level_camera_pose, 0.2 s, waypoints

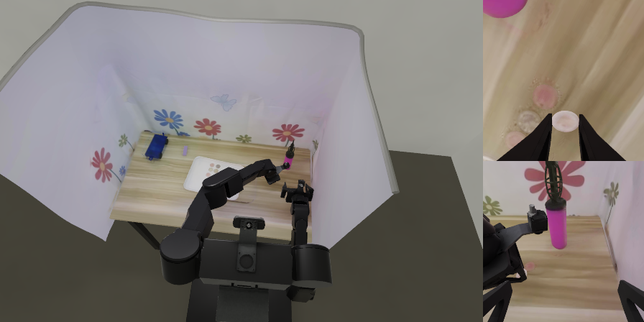R 287 1187 596, 5 37 93, 100 2 -6, 99. L 197 1305 688, 27 96 11, 37 0 -93, 25. Camera 1329, 2 85 52, 100 -2 0
R572797399505537593600502494099 L549826422527596511537500407025

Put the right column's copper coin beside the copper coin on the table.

L550827421526596510536500407020
